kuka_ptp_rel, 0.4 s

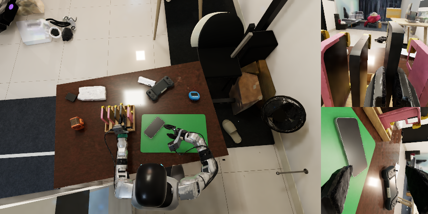R joints -35 -46 23 5 -17 -35 41, 303 -57 127, 36 81 -46, 52 24 82, 69. L joints -19 19 4 12 -17 -10 1, 395 219 125, 99 6 10, 6 -100 -1, 10. Camera 73 -29 1151, 35 1 -94, 0 -100 -1

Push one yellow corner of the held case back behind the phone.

R: PTP_REL {A1 -0.45, A2 -1.54, A3 -0.27, A4 3.56, A5 6.53, A6 -3.99, A7 2.38}
R: GRIP(71.4)
L: PTP_REL {A1 -2.76, A2 4.72, A3 1.50, A4 -12.41, A5 -4.23, A6 14.49, A7 2.55}
L: GRIP(0.0)
